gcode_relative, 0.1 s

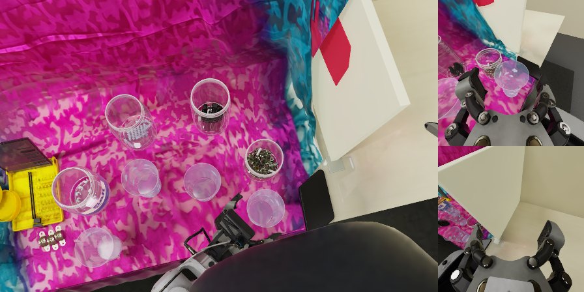R 354 -440 347, 88 39 -28, 40 -92 -2, 121. L 251 -69 151, 52 -82 -23, -84 -54 1, 107. Camera 195 36 1046, 25 -6 -97, -23 -97 0

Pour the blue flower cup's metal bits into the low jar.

T2 G91 G1 X-2.0 Y2.7 Z7.3 A0.0 B0.0 C0.0 S107.8
